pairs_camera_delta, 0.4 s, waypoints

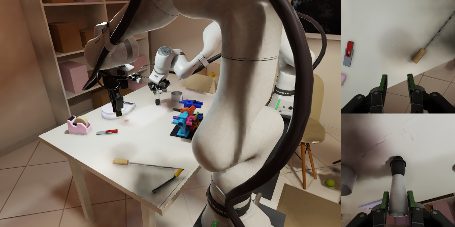R -85 -141 1408, -16 54 83, -95 15 -28, 31. L -225 -9 916, 1 88 48, 49 41 -77, 33. Camera 642, -1 -88 -48

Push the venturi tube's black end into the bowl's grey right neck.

R: position x=+2 y=-26 z=-14 rotation rx=-0.1 ry=+0.4 rz=-0.2 grip=-31 | L: position x=+0 y=+0 z=+0 grip=+1
